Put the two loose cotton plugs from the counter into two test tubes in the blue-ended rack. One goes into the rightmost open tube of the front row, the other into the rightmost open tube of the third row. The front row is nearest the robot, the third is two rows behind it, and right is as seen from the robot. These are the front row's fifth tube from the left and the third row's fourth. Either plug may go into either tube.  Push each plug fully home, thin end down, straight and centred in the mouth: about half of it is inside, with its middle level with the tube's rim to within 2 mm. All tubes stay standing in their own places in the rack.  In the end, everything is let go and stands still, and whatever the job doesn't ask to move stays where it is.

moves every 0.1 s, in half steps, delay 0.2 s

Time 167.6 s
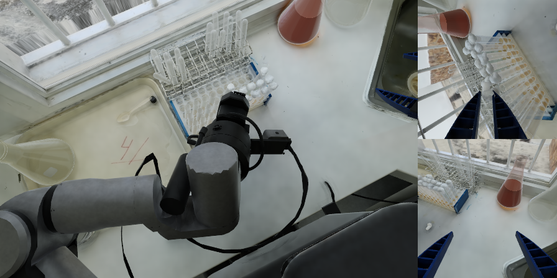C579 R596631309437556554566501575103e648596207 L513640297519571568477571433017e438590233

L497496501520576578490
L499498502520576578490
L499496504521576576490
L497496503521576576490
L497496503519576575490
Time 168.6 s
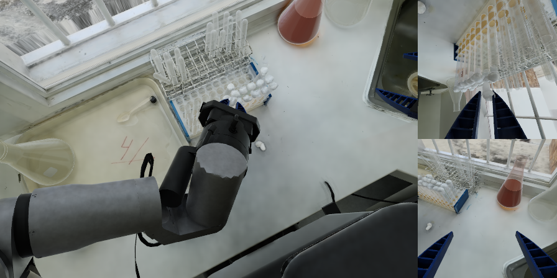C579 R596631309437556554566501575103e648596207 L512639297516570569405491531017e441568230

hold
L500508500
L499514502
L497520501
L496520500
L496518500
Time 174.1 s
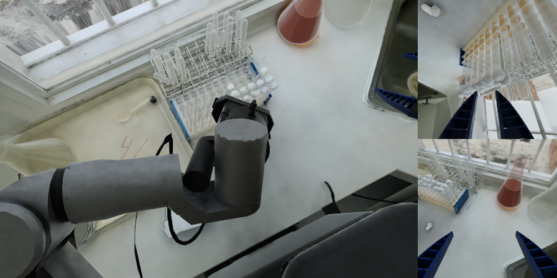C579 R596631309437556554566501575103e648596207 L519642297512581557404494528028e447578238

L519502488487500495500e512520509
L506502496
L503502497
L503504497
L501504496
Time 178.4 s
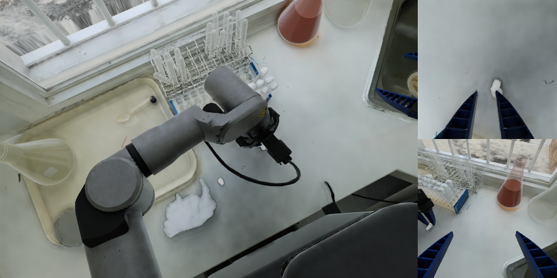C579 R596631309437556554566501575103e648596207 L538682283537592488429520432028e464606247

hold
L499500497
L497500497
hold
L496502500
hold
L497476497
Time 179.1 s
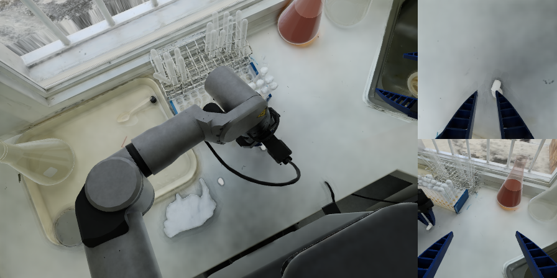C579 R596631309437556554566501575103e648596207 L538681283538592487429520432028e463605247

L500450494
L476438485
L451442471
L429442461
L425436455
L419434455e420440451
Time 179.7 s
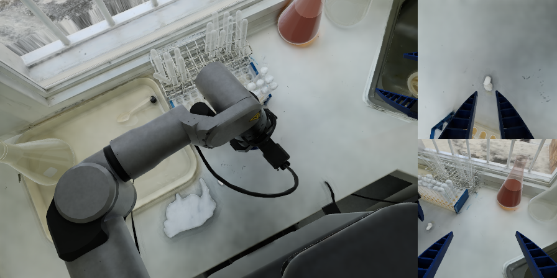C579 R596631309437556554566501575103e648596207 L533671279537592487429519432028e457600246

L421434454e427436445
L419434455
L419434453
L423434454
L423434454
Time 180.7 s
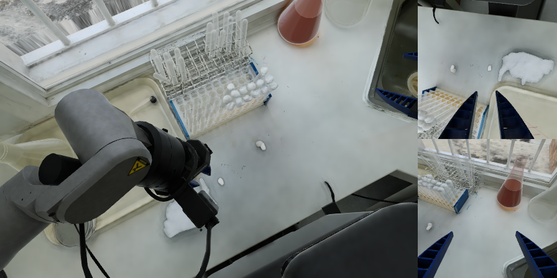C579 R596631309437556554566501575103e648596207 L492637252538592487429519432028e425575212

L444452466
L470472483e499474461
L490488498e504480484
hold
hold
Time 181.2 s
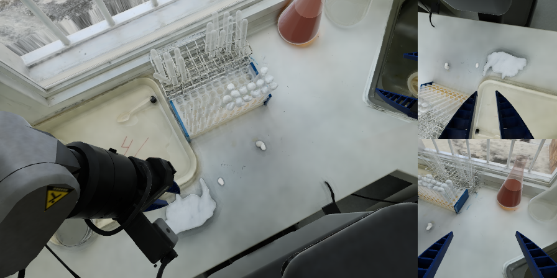C579 R596631309437556554566501575103e648596207 L480626244537592487429519432028e421570197

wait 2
R500502500501498498500e501496503
R498506499499494491500e505488510
R496512499499486480500e509476522
R494518498500478470500e513464535
R493524497501470464500e513452545
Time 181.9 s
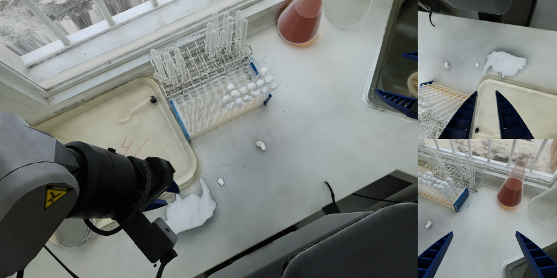C579 R596632309438559552563498577103e648594209 L479626245537592487429519432028e421569197

R491528497501464458500e513444558
R491532497501456451500e508438569
R487536495501450447500e503434582
R484540496499444446500e497436595
R480542497499436446500e486440606
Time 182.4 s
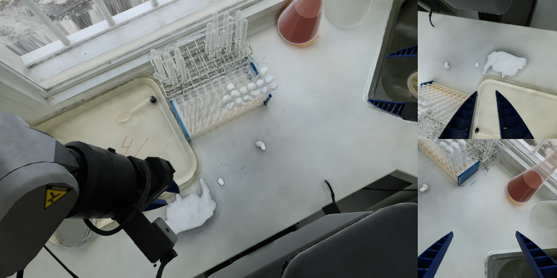C579 R595639309450579536532479592103e651582223 L479626245537592487429519432028e421569197

R475542497499432446500e477446613
R469546497498428448500e464456619
R457550495496424454500e454468624
R449552494496422458500e443482624
R440554490497420463500e436496621
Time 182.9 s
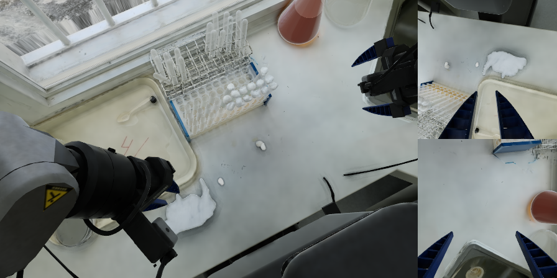C579 R589649309479597514464479591103e645569250 L479626245537592487429519432028e421569197

R430558482495418468500e427512616
R422560475493420474500e421526609
R416562467492422480500e419540598
R409560458492426486500e417550584
R408558449493430491500e418556572
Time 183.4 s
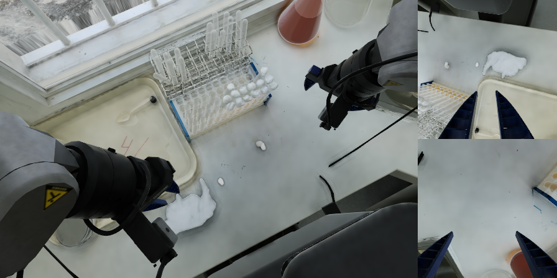C579 R573663306502600505410500544103e628571279 L479626245537592487429519432028e421569197

R406552442493434495500e420562560
R411548435492440499500e425564547
R417540435492448504500e434562535
R427534439492456504500e442558525
R436526442493464506500e449552517
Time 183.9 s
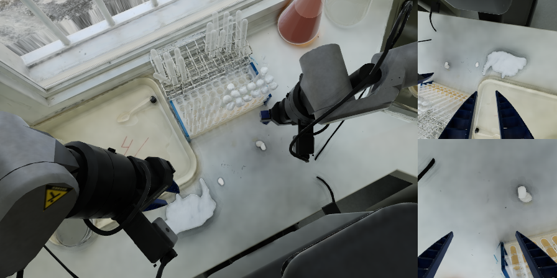C579 R550676294505600503401505487103e609585295 L479626245537592487429519432028e421569197

R448518451493472506500e460542511
R463512463494478504500e470532506
R476508478497488501500e480520503
R491504490e491508501
hold
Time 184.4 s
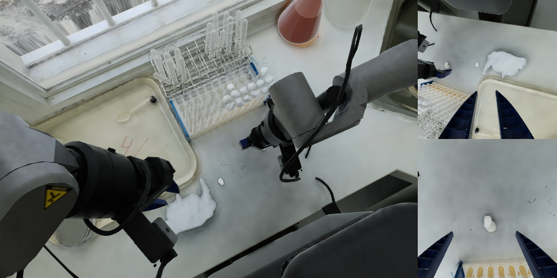C579 R538681283501600499407500462103e598595298 L479626245537592487429519432028e421569197

hold
hold
hold
R500504500500498500460
R500508500500498500460
R501510498500500500460
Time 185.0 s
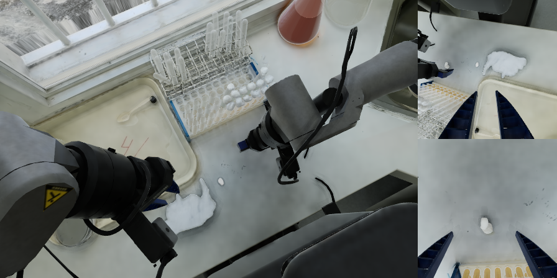C579 R536682282501600499408500460096e597596299 L479626245537592487429519432028e421569197

R501510496500500500470e492470504
R501510496500500500482e490462505
R505506504502500501493
R501504503
R502504501e493482502
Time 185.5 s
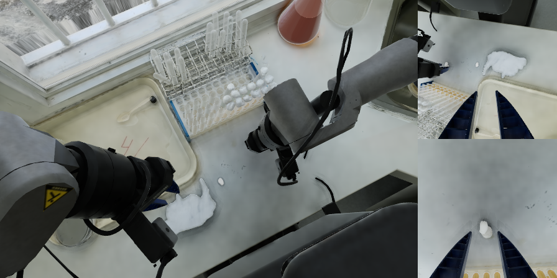C579 R536684281501600499408500460042e595592299 L479626245537592487429519432028e421569197

R503506499e490480503
R503506503
R501506503
R499506502
R498508499
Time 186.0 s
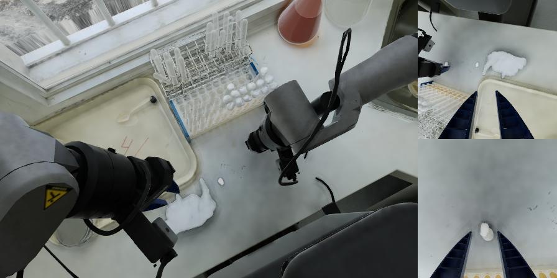C579 R537685281500600499408500460041e595590299 L479626245537592487429519432028e421569197

R501510498e489490502
R501508496e489488502
hold
hold
hold
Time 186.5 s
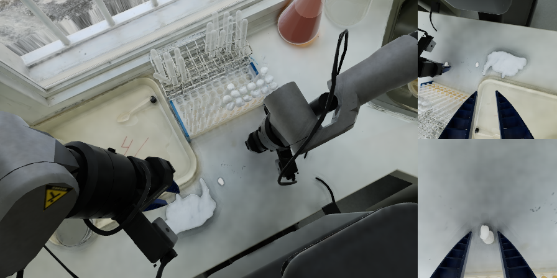C579 R537687281500600499408500460041e594589300 L479626245537592487429519432028e421569197

hold
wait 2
R500500500498500499469
R500500500498500499469
R499500502500500500481
R499500502500500500493
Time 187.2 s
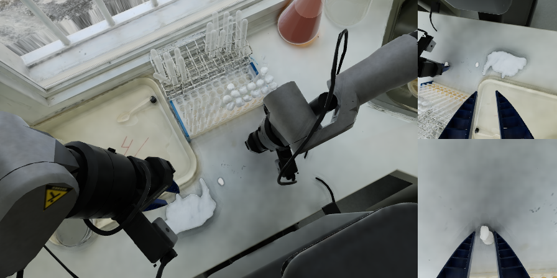C579 R537687281501600498408500460023e594588300 L479626245537592487429519432028e421569197

R500500500500500500493
R500500500500500500493
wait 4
R509490499500512500490
R517482496500526500490
R522482498501532498490
R522490498500532500490
R515494501502520501490
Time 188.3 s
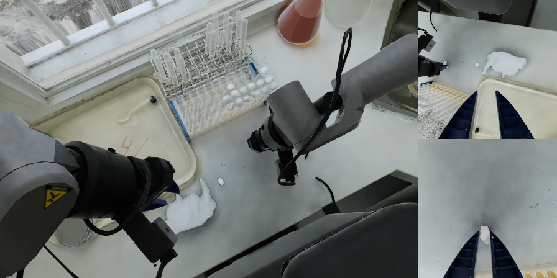C579 R539685280501600498404500472017e595587299 L479626245537592487429519432028e421569197

R515498499500518500490e510486497
R518500498500524500490e510486497
R519498501501522498490
R515500499500518500490
R515500499500520500490
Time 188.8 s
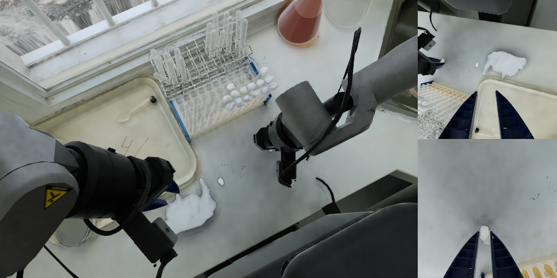C579 R543684280500600498400500494017e598585298 L479626245537592487429519432028e421569197

R518502498500520500490
R514502497501514498490
R514504497501514498490
R513504499500514500490
R516504497498514499490
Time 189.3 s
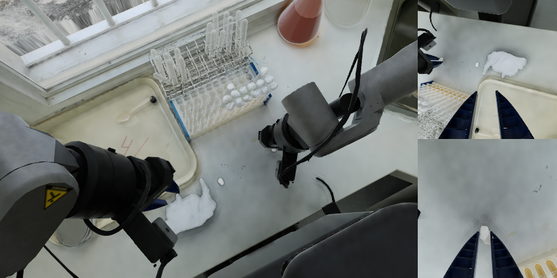C579 R545684279500600499400500509017e601584298 L479626245537592487429519432028e421569197

R511504498498514499490e505490498
R510504497498512499490e501490498
R508500501501508498490
R509502499501508498490
R509504499500506500490
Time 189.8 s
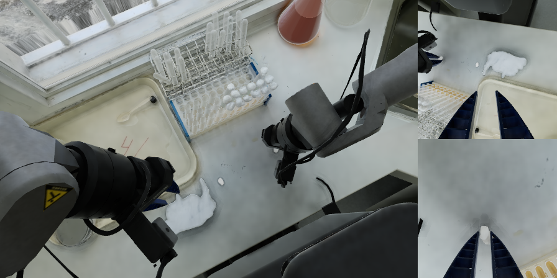C579 R548684279500600498402500520017e602584297 L479626245537592487429519432028e421569197

R509506499500506500490
R510508497500508500490
R510508497500508500490
R510506497498508499490
R509506499499508497490
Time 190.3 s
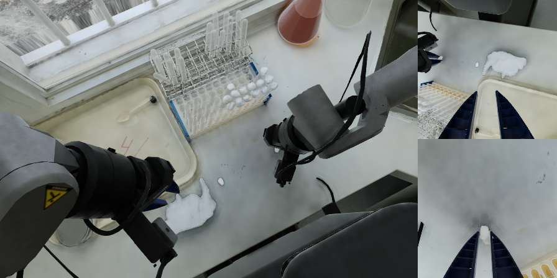C579 R549685279499600499403499526017e603584297 L479626245537592487429519432028e421569197

R509508499501508498490
R507508498500506500490
R508504496
R505502498
R504502500
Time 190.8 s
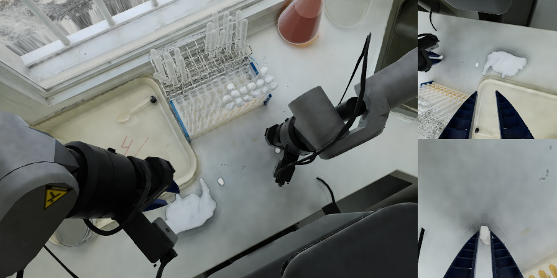C579 R550686279499600499405500531017e604585297 L479626245537592487429519432028e421569197

R503502499
R503502499
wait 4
R502500501500502500514
R502500501500502500514
R500500500500500500511
hold
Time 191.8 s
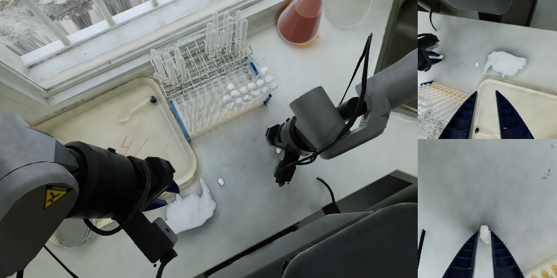C579 R551687279499600499405500532024e604585297 L479626245537592487429519432028e421569197

hold
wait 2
R500500500486500503500
R500500500471500508500
R498498510470504512500
R498498510470504512500
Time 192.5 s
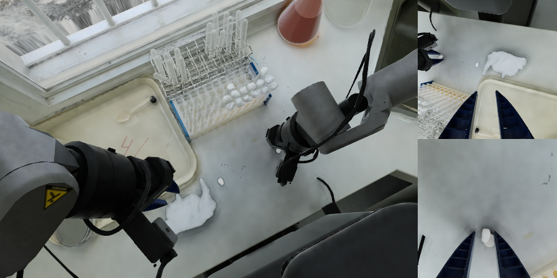C579 R551687277498600491405501530030e606584296 L479626245537592487429519432028e421569197

R498498510468504512500
R500498511468506512500
R500500511469506510500
R501500509469504510500
R498500506468502512500
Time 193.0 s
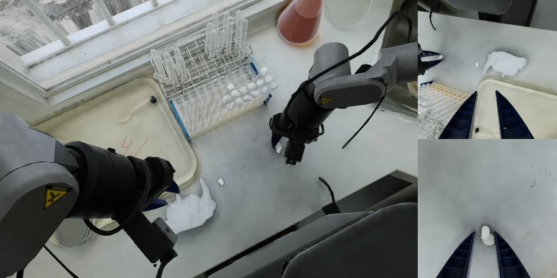C579 R550686277488591461405500531030e613585293 L479626245537592487429519432028e421569197

R498502506468502512500
R500502506467504509500
R499502504467504509500
R499502504468502512500
R499500504466502511500
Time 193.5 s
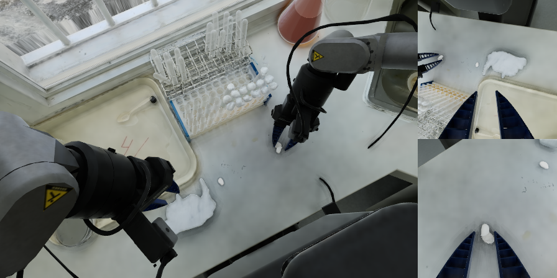C579 R550686277479574436405500531030e611593294 L479626245537592487429519432028e421569197

R499502504481502506500
R497504503
hold
hold
hold
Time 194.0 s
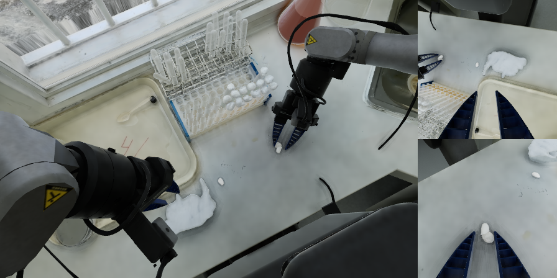C579 R550686278475561425405500532030e607602295 L479626245537592487429519432028e421569197

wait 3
R500500500500500500480
R500500500500500500480
R500500500500500500488
R500500500500500500493
R500500500500500500493
R500500500500500500493
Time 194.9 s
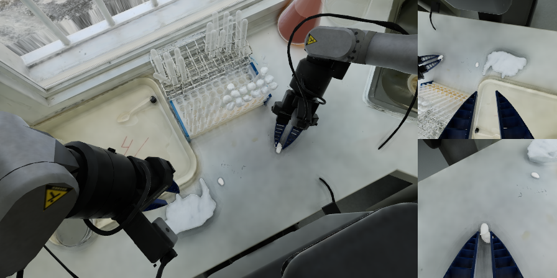C579 R550686278475561425405500532017e607601295 L479626245537592487429519432028e421569197

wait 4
R495488496512494507490
R493478491527488514490
R484466492532488516490
R475462493532488516490
R461454496532486516490
R451450501532486516490
R436442506534484517490
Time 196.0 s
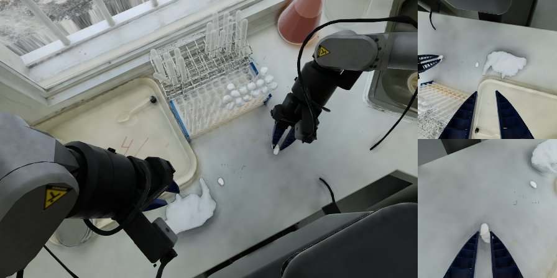C579 R546680276473574438404483521017e614592293 L479626245537592487429519432028e421569197

R429436508534484517490
R418428514532482516490
R415424517533482514490
R411424522533480514490
R412426525534478513490
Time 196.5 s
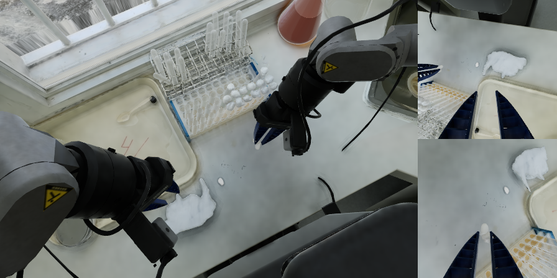C579 R529666279469585458406466501017e612582293 L479626245537592487429519432028e421569197

R422432533532480512490e443452509
R429436536534480513490e452448503
R445450544534482511490
R454456543532482512490
R471470538526486512490
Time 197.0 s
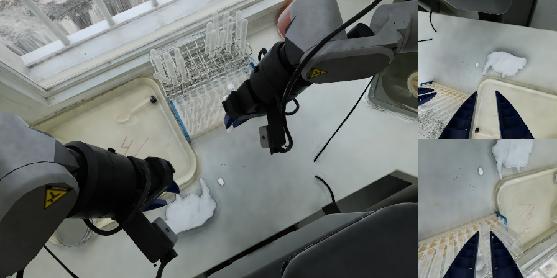C579 R510649286465591478412460474017e601573296 L479626245537592487429519432028e421569197

R481480527520490510490
R490488522517492506490
R490488520515492506490e503482493
R495490513509496503490e503482493
R499494515511496504490
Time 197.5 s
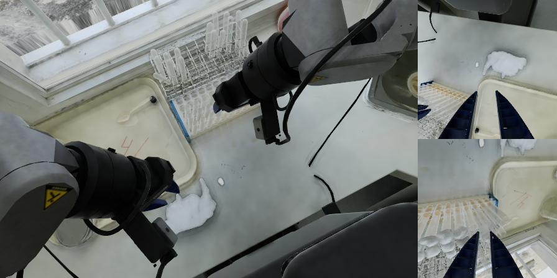C579 R503644294459591492420460456017e599570295 L479626245537592487429519432028e421569197

R497496518512496507490
R499496519512494507490
R500498517513494505490
R501500513511496504490
R502500507
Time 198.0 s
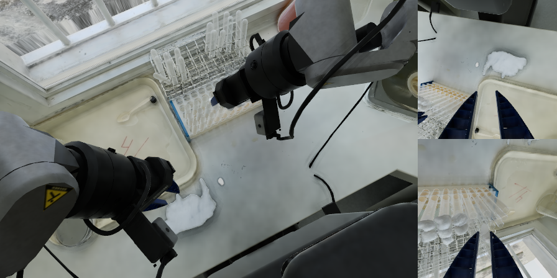C579 R502642298455589499424461448017e601568294 L479626245537592487429519432028e421569197

R503500510506498502490
R502502511509498503490
R502502511511496506490
R504502508509496505490
R505504510507498503490
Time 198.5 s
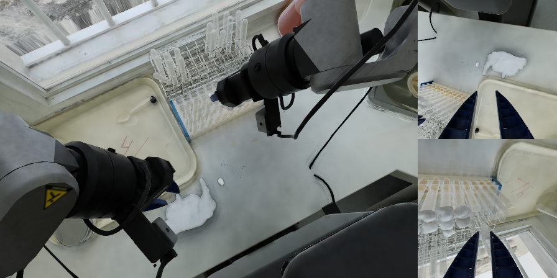C579 R501641301452587505427463443017e603568294 L479626245537592487429519432028e421569197

R504504508507498503490
R502502507507498503490
R504504506507498503490
R504504508511496506490
R504506508512496507490
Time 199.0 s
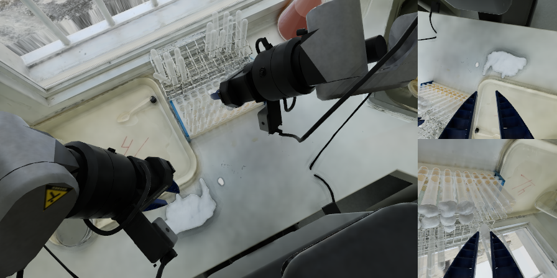C579 R501641303447584510431465437017e605568293 L479626245537592487429519432028e421569197

R504506506511496506490
R504506506511496506490
R504506506507498503490
R504508501511496504490
R503506503518494509490
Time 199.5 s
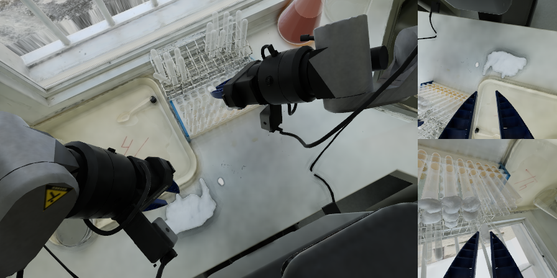C579 R501642305442580517436468430017e609570292 L479626245537592487429519432028e421569197

R507512498518494509490
R505510498539462493490
R506508496562430478490
R503500503539458487490
R502498505510492497490
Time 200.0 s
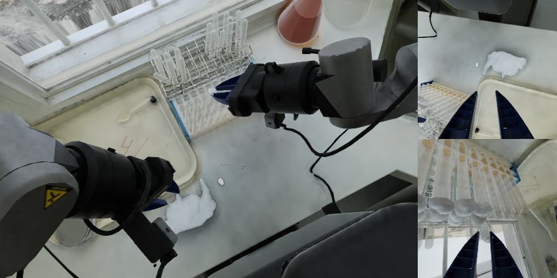C579 R501643304436574523455489411017e611572291 L479626245537592487429519432028e421569197

hold
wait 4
R501506503
R501512503498502499490
R500514500
R499514497
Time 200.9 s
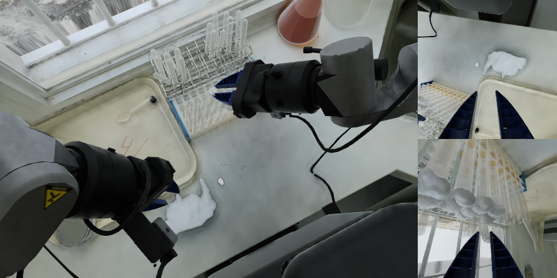C579 R501643305436573524465501406017e612571291 L479626245537592487429519432028e421569197

R501514498
R501514498
R500514500
R500512500
R501510498
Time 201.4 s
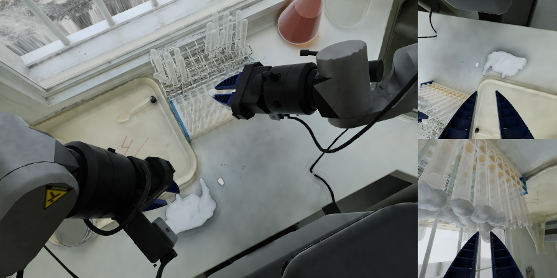C579 R501645305437573524465500406017e611572292 L479626245537592487429519432028e421569197

R499508497
R499510497
R498510499
R500510500
R500510500
